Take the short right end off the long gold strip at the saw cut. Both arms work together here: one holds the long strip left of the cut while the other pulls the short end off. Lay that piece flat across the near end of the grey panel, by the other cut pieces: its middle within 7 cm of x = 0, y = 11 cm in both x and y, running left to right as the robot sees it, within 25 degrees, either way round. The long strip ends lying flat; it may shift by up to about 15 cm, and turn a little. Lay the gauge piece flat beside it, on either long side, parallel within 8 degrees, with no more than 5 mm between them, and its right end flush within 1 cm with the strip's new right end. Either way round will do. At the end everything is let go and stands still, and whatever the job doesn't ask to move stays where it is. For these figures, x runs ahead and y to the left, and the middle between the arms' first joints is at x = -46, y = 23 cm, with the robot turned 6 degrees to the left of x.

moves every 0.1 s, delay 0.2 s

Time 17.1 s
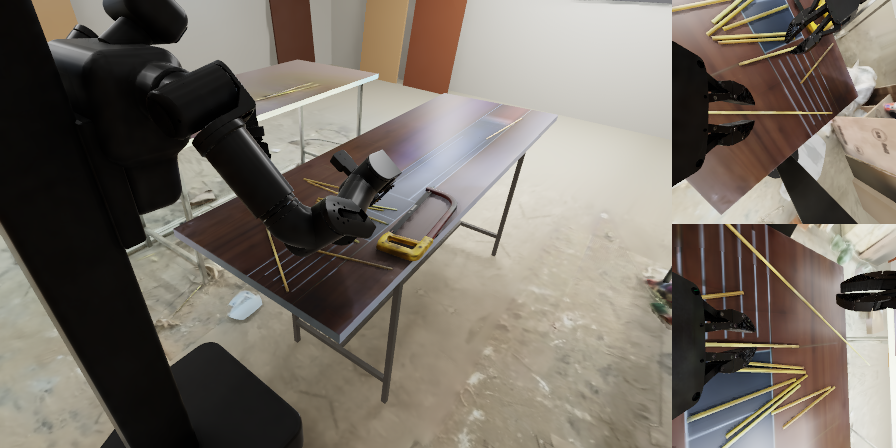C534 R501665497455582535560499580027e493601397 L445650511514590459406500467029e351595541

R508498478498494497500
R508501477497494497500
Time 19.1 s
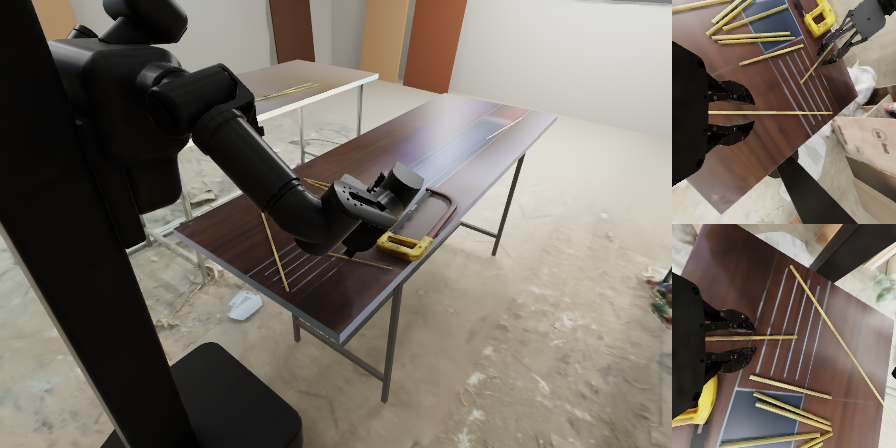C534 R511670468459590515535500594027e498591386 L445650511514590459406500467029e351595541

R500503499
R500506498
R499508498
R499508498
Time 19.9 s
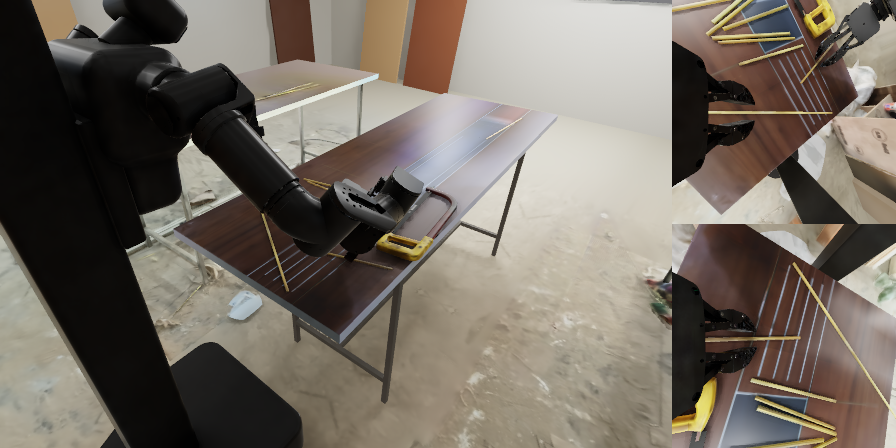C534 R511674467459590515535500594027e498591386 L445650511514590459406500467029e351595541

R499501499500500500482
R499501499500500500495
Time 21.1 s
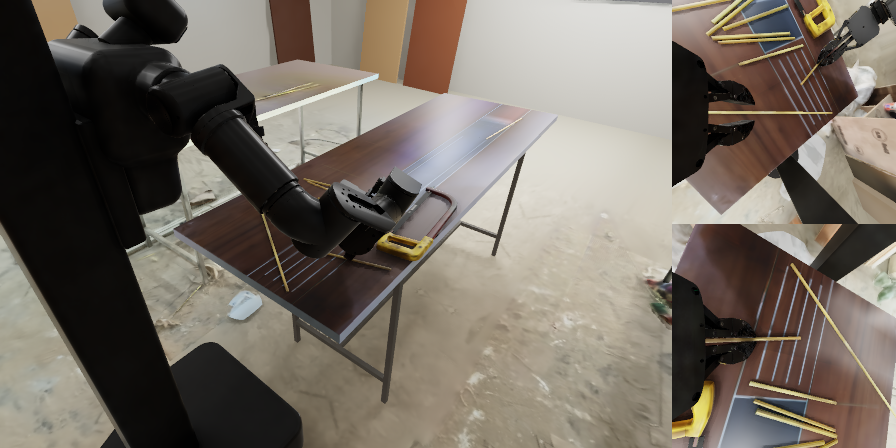C534 R509672466459590515536501593006e498590383 L445650511514590459406500467029e351595541

R473486498500514500495
R471488498500516500495
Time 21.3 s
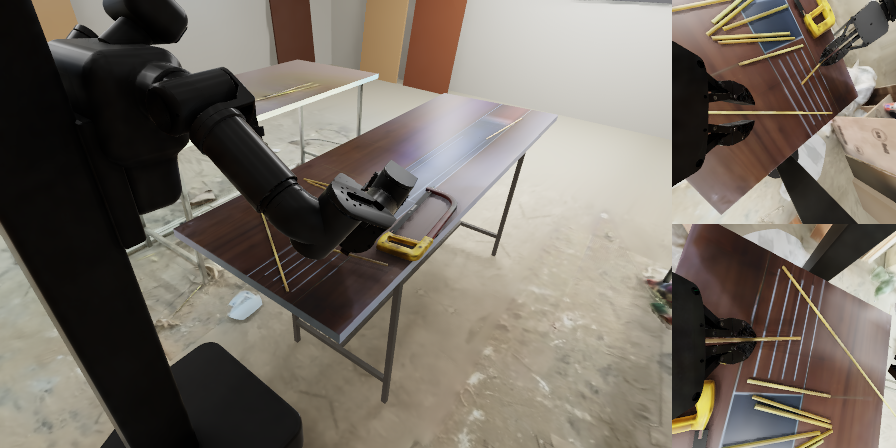C534 R506668467461590519545500589006e497587378 L445650511514590459406500467029e351595541

R470490498500516500495
R470492498500516500495
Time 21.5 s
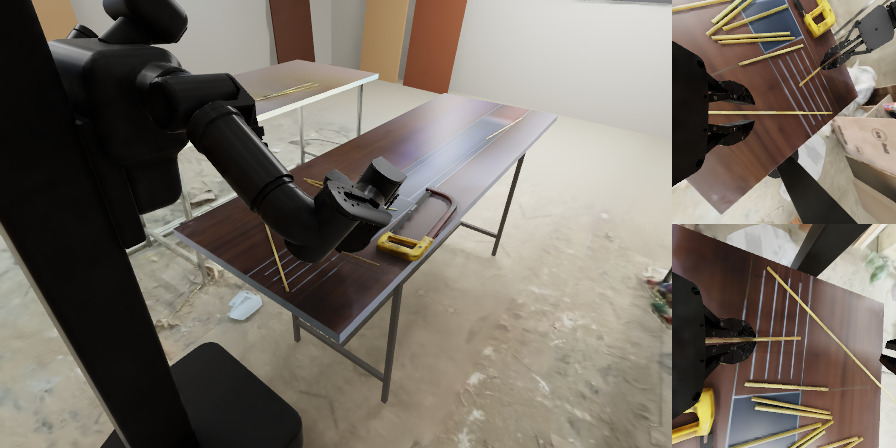C534 R500666466464590524556500583006e495585373 L445650511514590459406500467029e351595541

R470494499501517501495
R469495500501517501495
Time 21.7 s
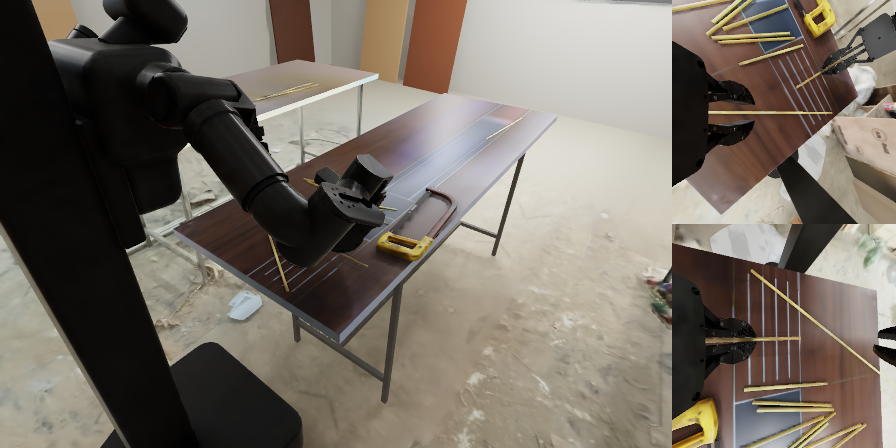C534 R495665466468590528566500575006e492584368 L445650511514590459406500467029e351595541

R469496499500517501495
R469496500501517501495
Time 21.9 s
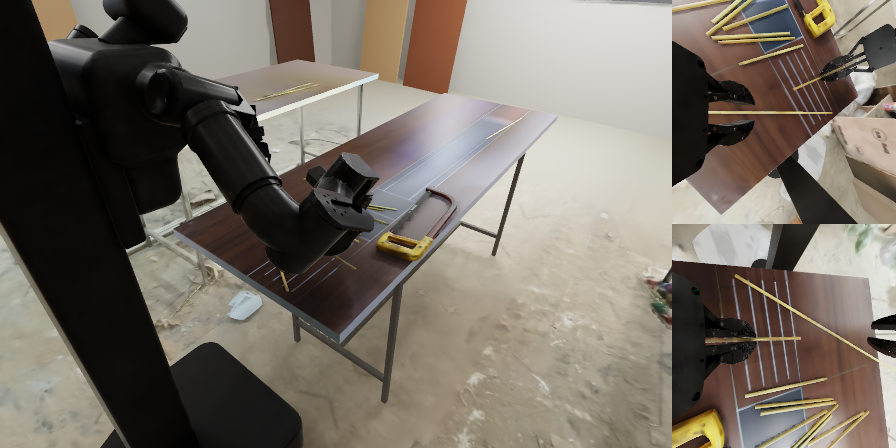C534 R489664465472590532575500566006e488585365 L445650511514590459406500467029e351595541

R470498501501517500495
R470500501501517501495
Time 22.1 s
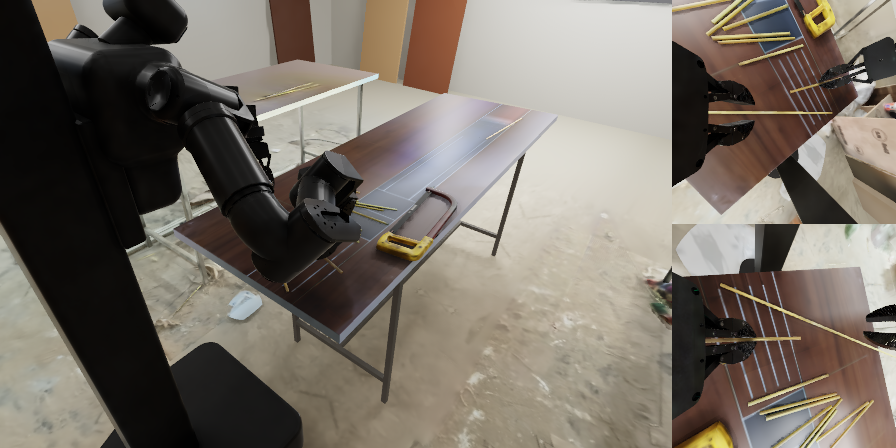C534 R484664465476590535583500555006e483588363 L445650511514590459406500467029e351595541

R467501501501516501495
R468503500501515501495
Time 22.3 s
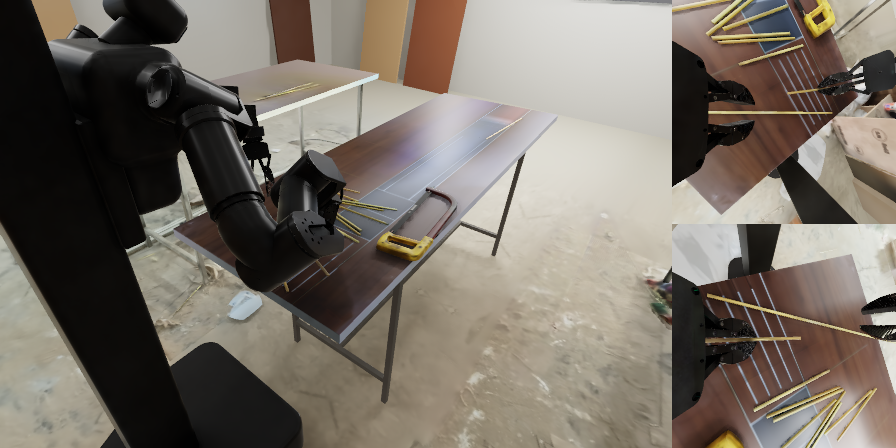C534 R479664464481590538590500544006e477592362 L445650511514590459406500467029e351595541

R477501502501508502495
R484506501
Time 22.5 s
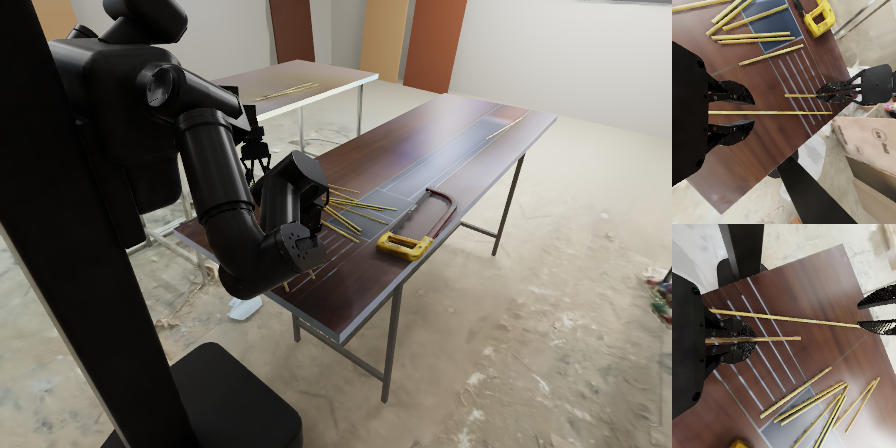C534 R473665464486590541594499533006e471595361 L445650511514590459406500467029e351595541

R489509502
R487511500
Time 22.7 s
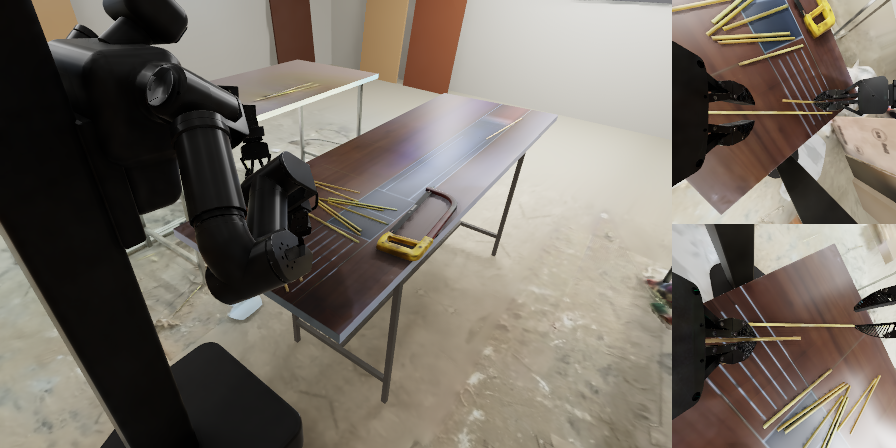C534 R470666464486590541595500532006e468597361 L445650511514590459406500467029e351595541

R490509500
R493507500
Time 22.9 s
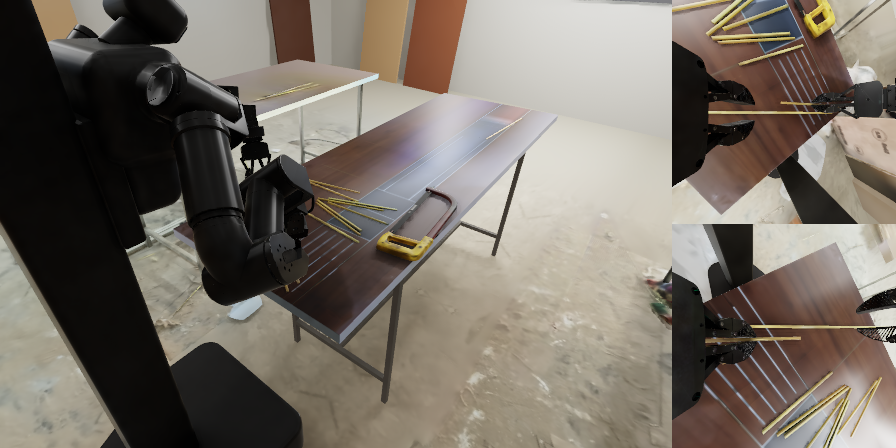C534 R467668464486590541595500532006e467597361 L445650511514590459406500467029e351595541

R494506501
R495505501
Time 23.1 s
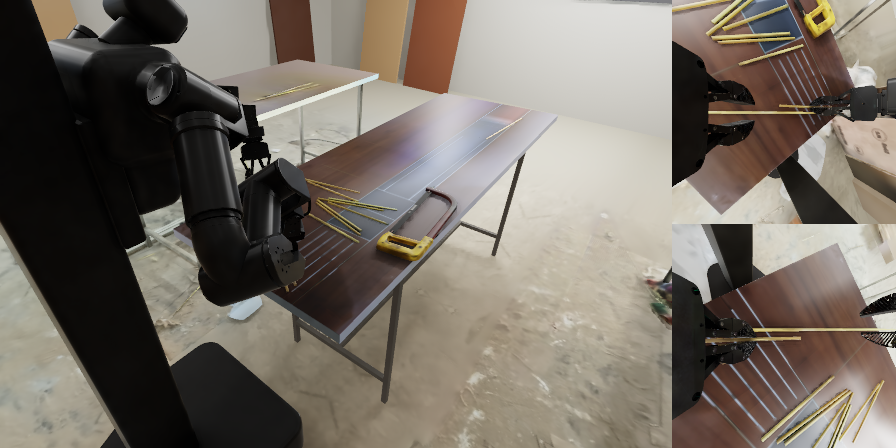C534 R465670464486590541595501532006e466598361 L445650511514590459406500467029e351595541

R495505501
R496504501
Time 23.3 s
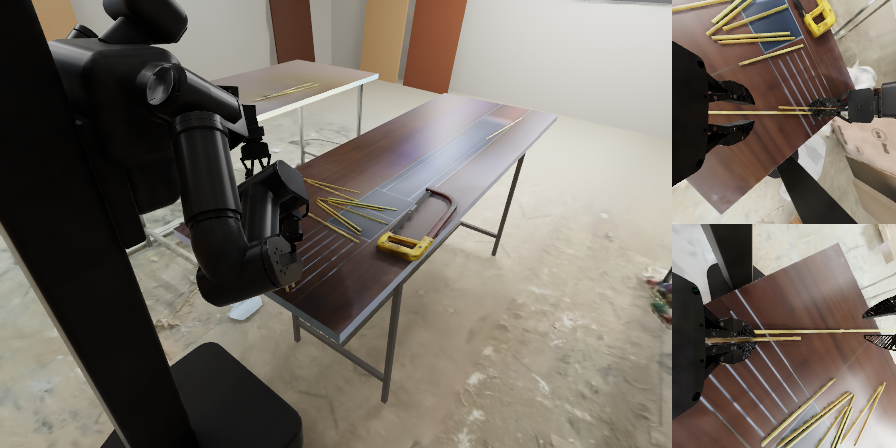C534 R464671464486590541595501532006e465598361 L445650511514590459406500467029e351595541

R498504501
R500503501
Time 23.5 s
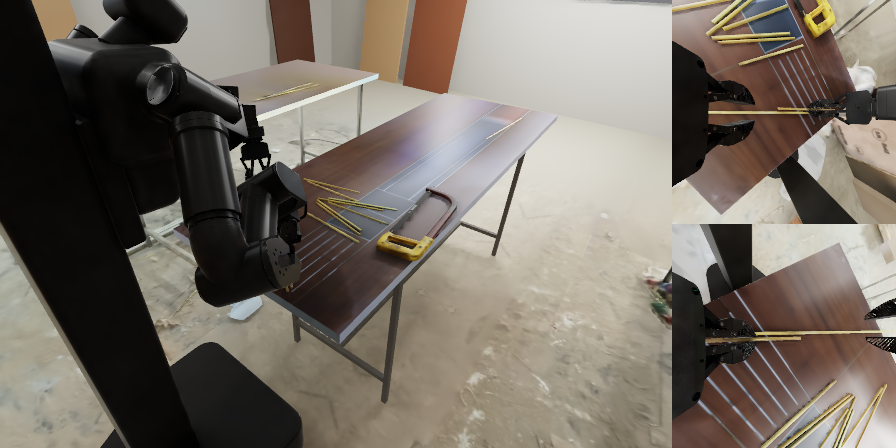C534 R463672464486590541595501532006e464598361 L445650511514590459406500467029e351595541

R501502501
hold
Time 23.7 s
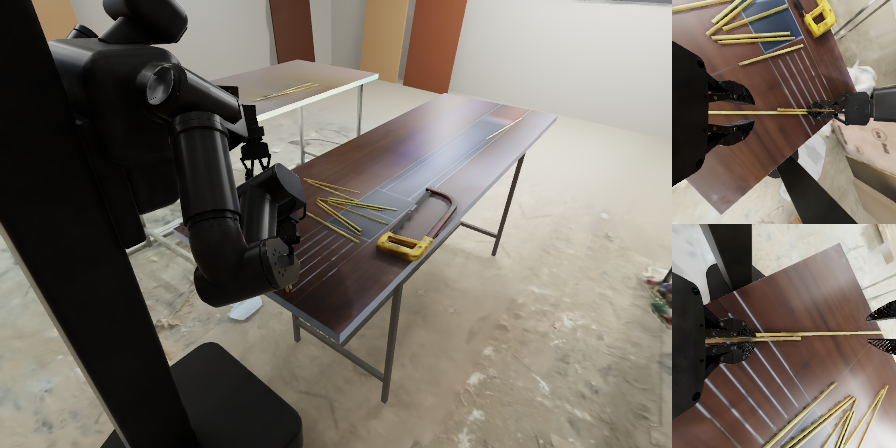C534 R463673464485590541595501532006e464598361 L445650511514590459406500467029e351595541

hold
hold
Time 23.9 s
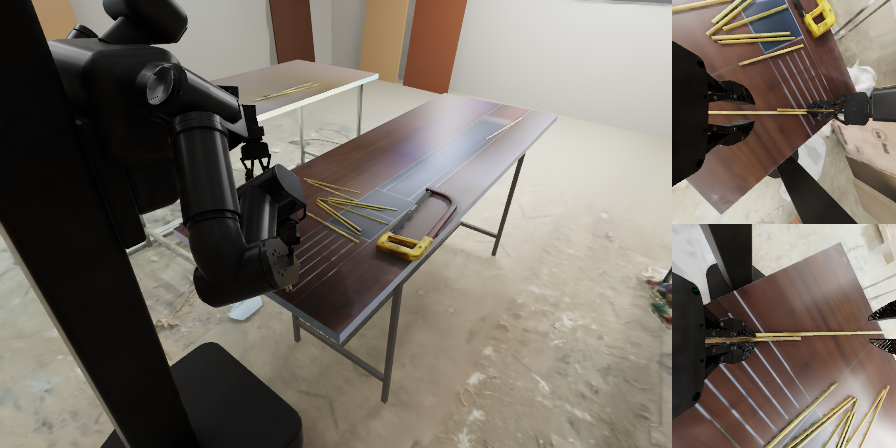C534 R463673463485590541595501532006e464598361 L445650511514590459406500467029e351595541

hold
R501499501500501499514
R501499501500500499511
R499499502501500500509
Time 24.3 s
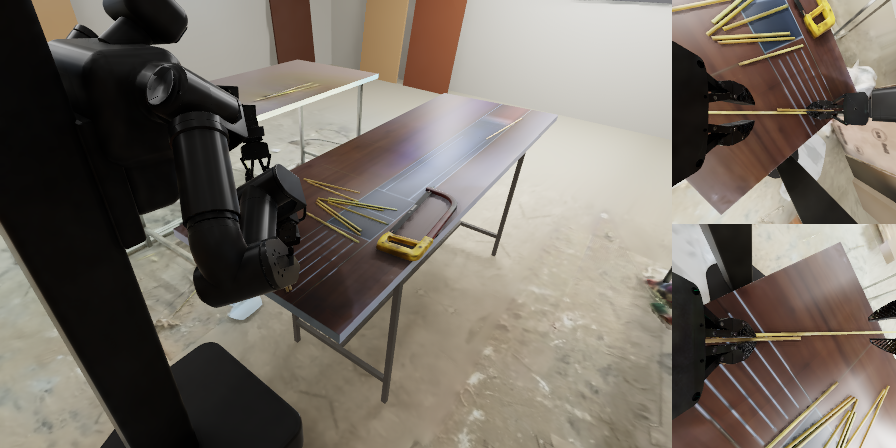C534 R463673463486590541595500531007e464598361 L445650511514590459406500467029e351595541

hold
hold
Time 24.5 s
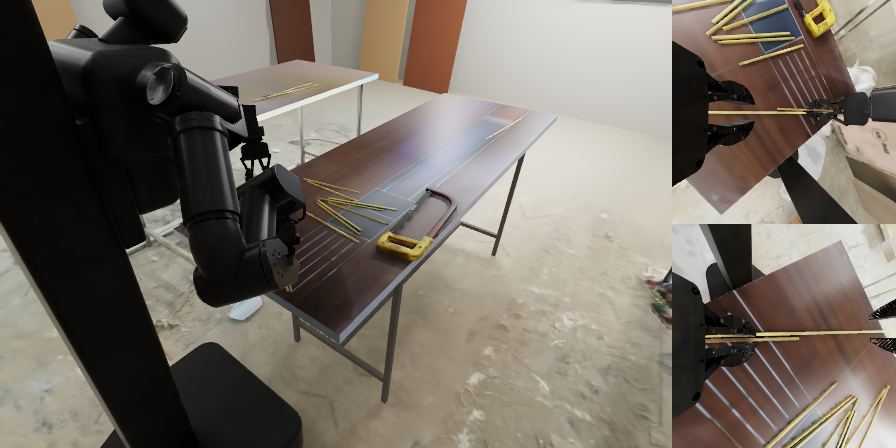C534 R463673464486590542595500532015e464599361 L445650511514590459406500467029e351595541

hold
hold
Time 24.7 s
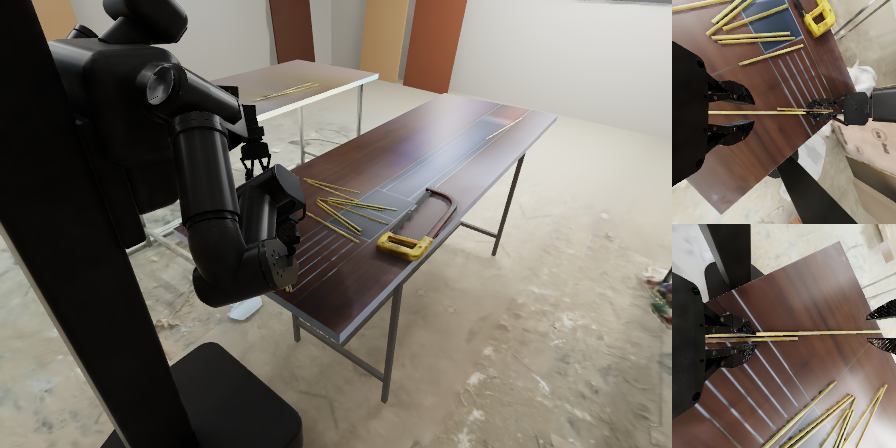C534 R463673464486590542595500531016e464599361 L445650511514590459406500467029e351595541

R500491498
R500482498
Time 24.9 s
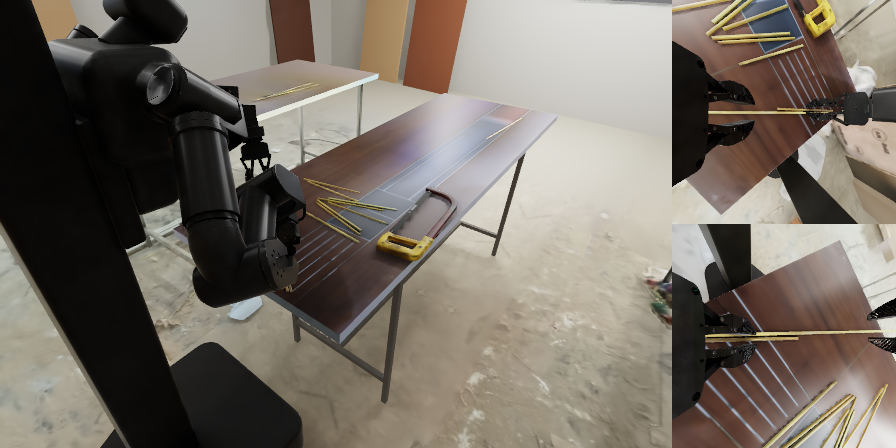C534 R463673464486590542595500531016e464598361 L445650511514590459406500467029e351595541

R502471496500499500528
R504466493501499500528
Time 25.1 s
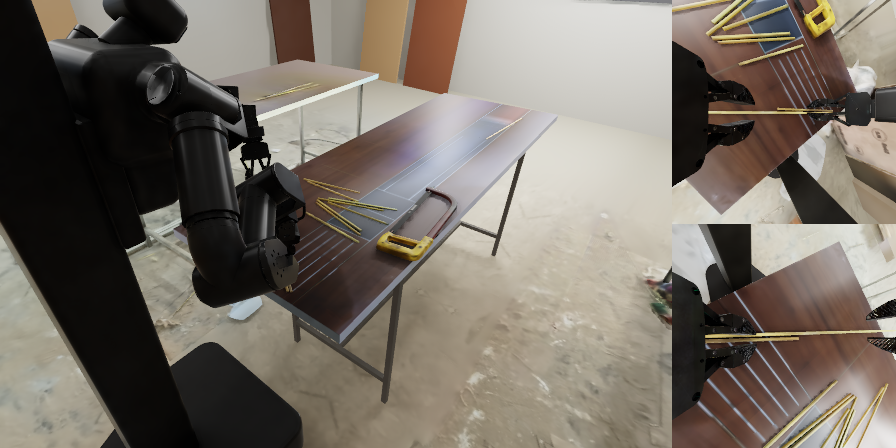C534 R463670463486590541595501531016e464598360 L445650511514590459406500467029e351595541

R506463489501500499521
R505465484500500500508
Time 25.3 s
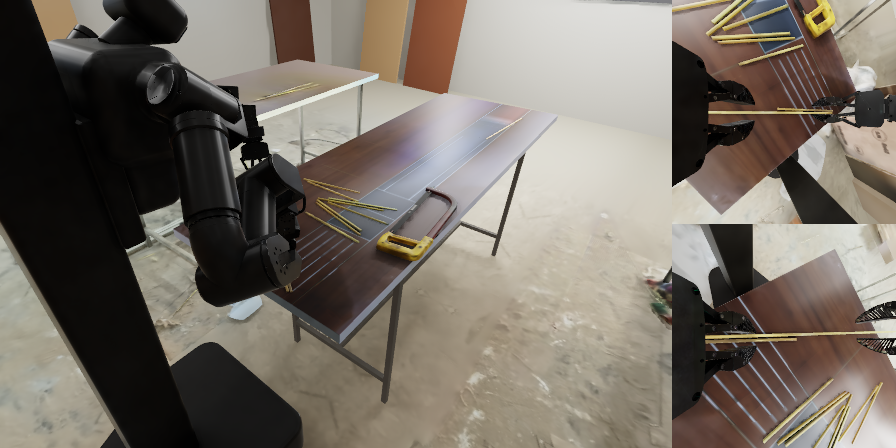C534 R464663462486590541595501531036e466596359 L445650511514590459406500467029e351595541

R503479491
R503493497
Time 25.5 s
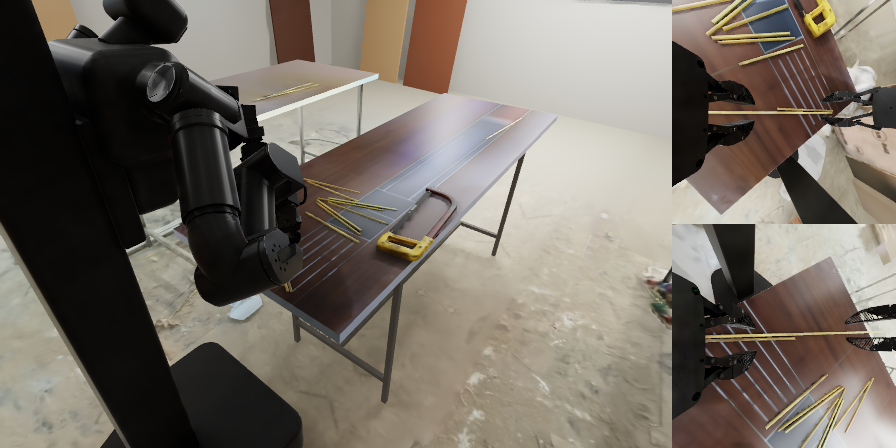C534 R465656459485590541595501531043e466593357 L445650511514590459406500467029e351595541

hold
hold
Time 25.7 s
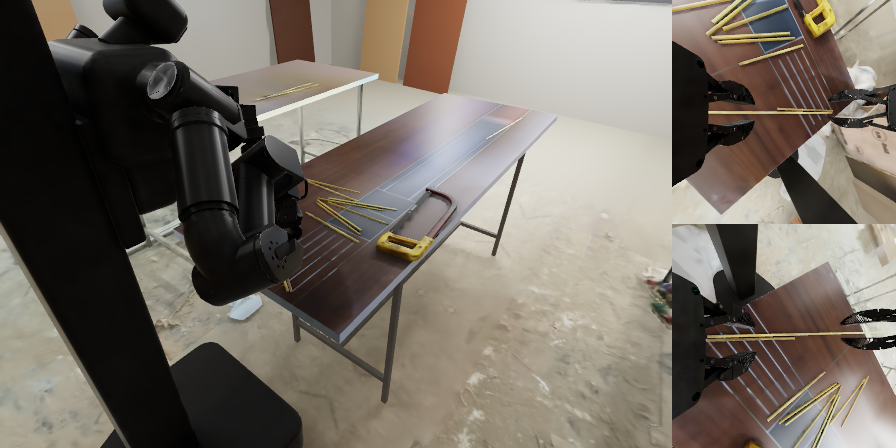C534 R465654458486590541595501531043e466592356 L445650511514590459406500467029e351595541

hold
R496510507500500500490
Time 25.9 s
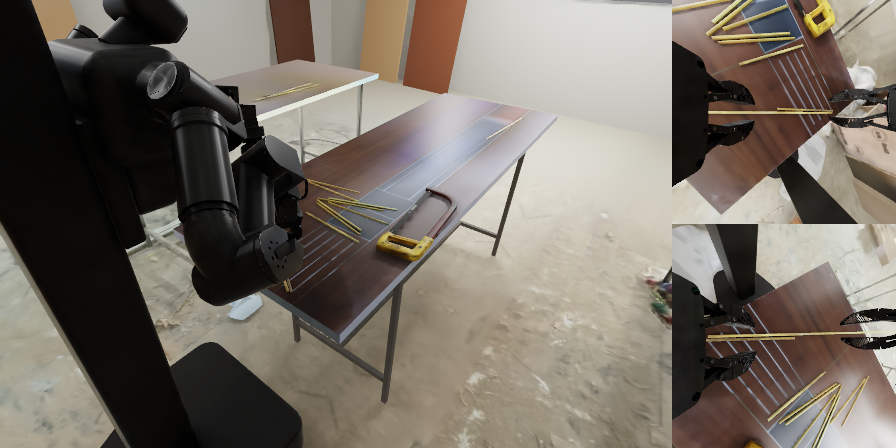C534 R465654458486590541595501531043e466592356 L445650511514590459406500467029e351595541

R492520513500500500490
R492527514500500500492
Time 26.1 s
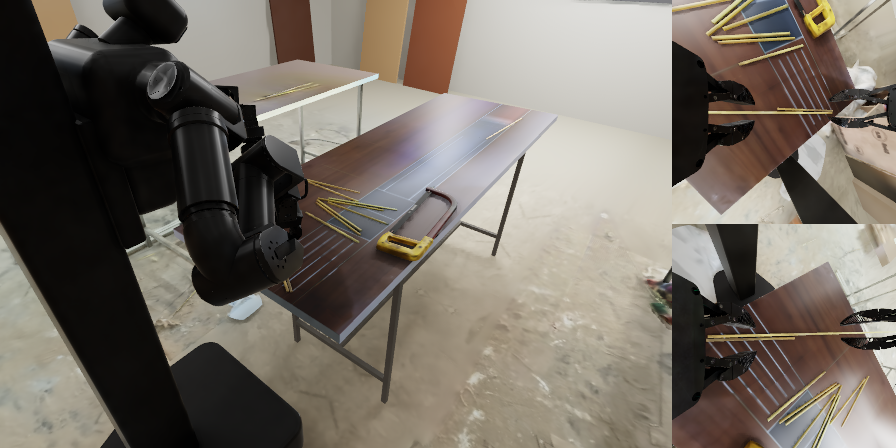C534 R465655459486590541595500531042e466593357 L445650511514590459406500467029e351595541

R494526512
R495523509
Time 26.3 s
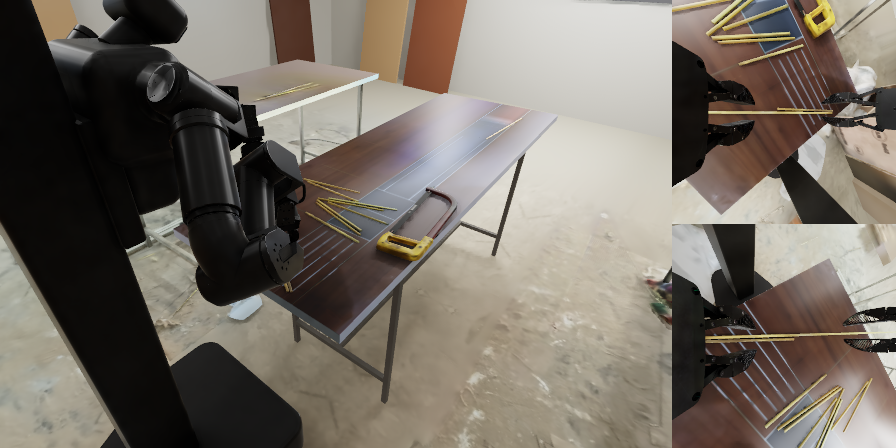C534 R463661461486590541595500531035e466596359 L445650511514590459406500467029e351595541

R497517507
R499514504
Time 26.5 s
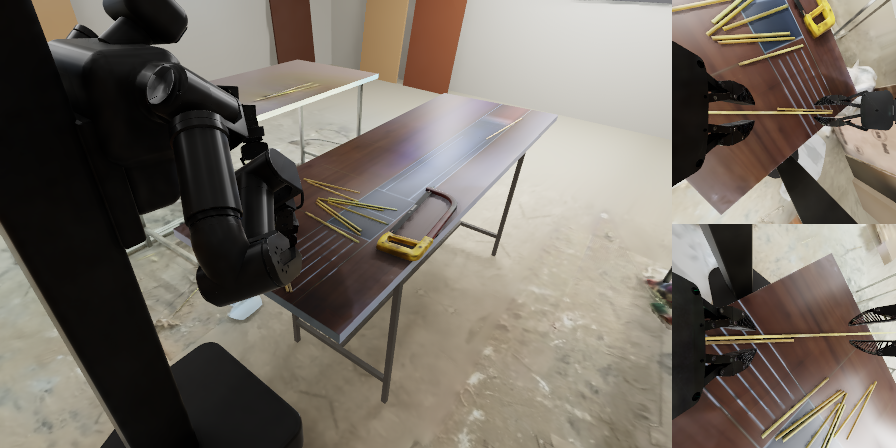C534 R462666463486590541595501531034e465598360 L445650511514590459406500467029e351595541

R501512503
R501511501
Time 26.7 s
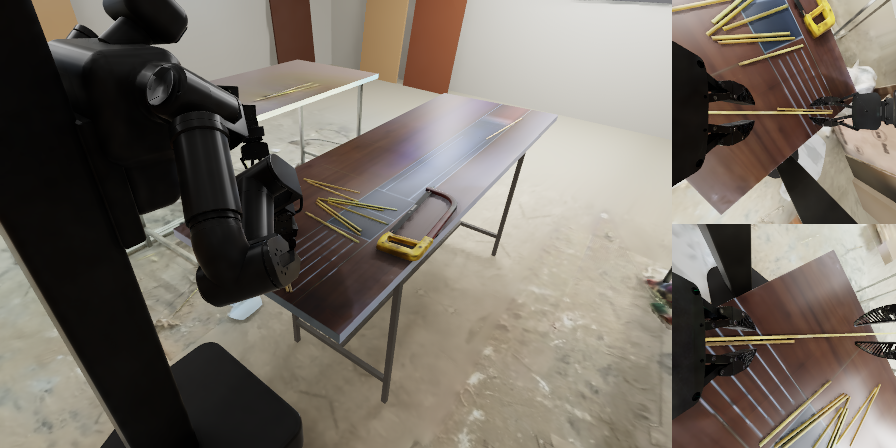C534 R461668464486590541595501531034e465598361 L445650511514590459406500467029e351595541

R500509501
R500508501
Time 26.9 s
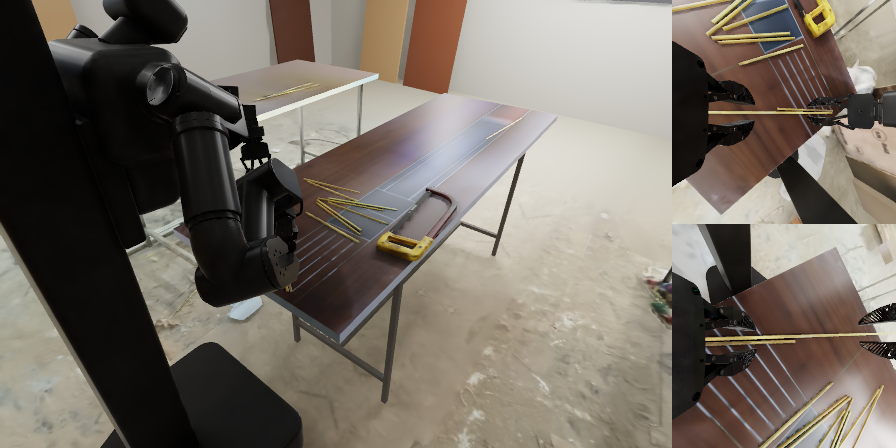C534 R461670464486590541595501531034e464599361 L445650511514590459406500467029e351595541

R500508501
R500508501500499500500
